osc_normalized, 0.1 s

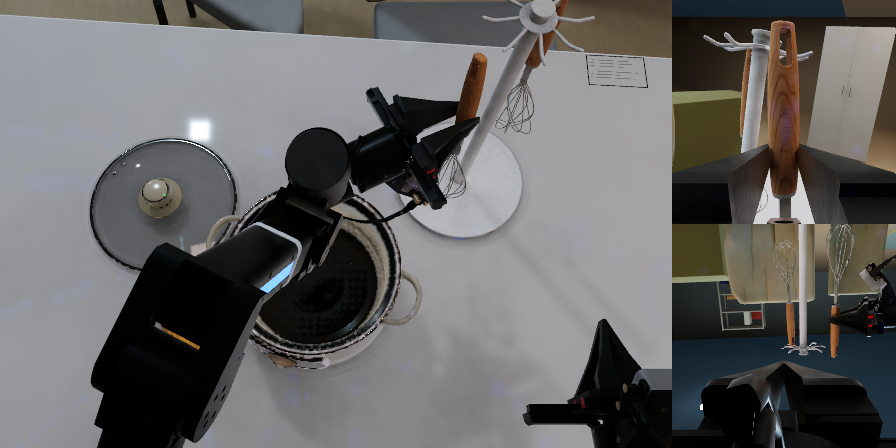R 246 -254 337, 99 -3 -10, 3 100 4, 0. L 494 -150 330, 38 -92 12, -92 -36 13, 21. Camera 146 7 914, 36 -1 -93, -4 -100 0

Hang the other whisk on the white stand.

[0.000, 0.000, 0.000, 0.000, 0.000, 0.000, 1.00, 0.015, -0.009, -0.001, 0.004, -0.017, -0.004, 1.00]
